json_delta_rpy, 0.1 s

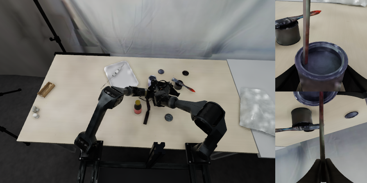R 378 -146 157, 77 -37 -52, 49 86 12, 6. L 367 -129 31, 11 -95 -28, -99 -12 0, 57. Camera -148 30 931, 52 2 -86, 4 -100 0

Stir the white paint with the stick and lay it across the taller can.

{"right": {"position": {"x": -2.7, "y": 1.5, "z": -1.1}, "rotation": {"roll": 1.0, "pitch": 1.4, "yaw": 0.2}, "grip": 0.00}, "left": {"grip": 0.16}}
